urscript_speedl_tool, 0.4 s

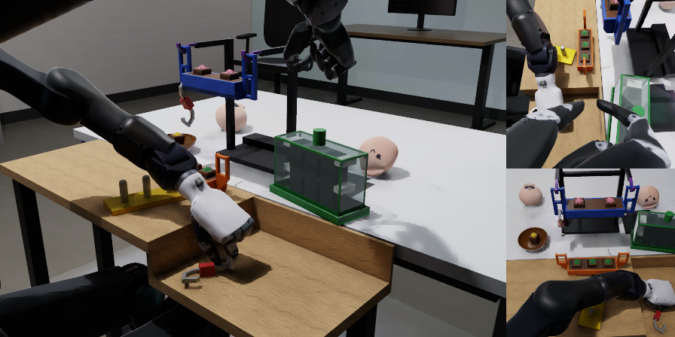R 68 139 866, -50 71 49, 71 0 71, 13, tips -4 99 166, -4 132 182, -15 93 120, -33 96 122, -55 97 119. L -52 478 799, 4 100 -3, 71 -5 -70, 21, tips 0 111 158, 0 156 167, 8 104 106, 27 105 107, 46 109 110. Camera 418, 0 34 94, 100 1 0

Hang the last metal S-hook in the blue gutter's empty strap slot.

speedl(in_tool([0.000, 0.000, 0.000, 0.00, 0.00, 0.00]), a=5) # right
rq_move(202) # right
set_thumb([0.000, 0.000, 0.000]) # right
set_index([0.000, 0.000, 0.000]) # right
set_middle([0.000, 0.000, 0.000]) # right
set_ring([0.000, 0.000, 0.000]) # right
set_little([0.000, 0.000, 0.000]) # right
speedl(in_tool([-0.005, -0.001, 0.002, 0.00, -0.02, 0.03]), a=5) # left
rq_move(255) # left
set_thumb([0.001, 0.014, -0.005]) # left
set_index([0.001, -0.025, -0.005]) # left
set_middle([0.000, 0.000, 0.000]) # left
set_ring([0.000, 0.000, 0.000]) # left
set_little([0.000, 0.000, 0.000]) # left
